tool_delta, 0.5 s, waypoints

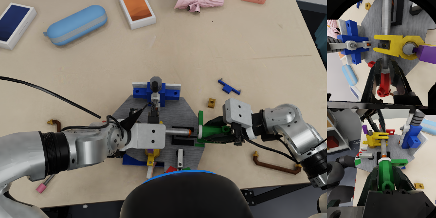R 105 587 248, -86 51 6, 7 0 100, 28. L -57 590 253, 28 84 46, -5 49 -87, 16. Camera 696, 0 89 46, 100 0 0

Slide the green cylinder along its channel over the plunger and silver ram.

R498499510500500500472 L500500500500500500484
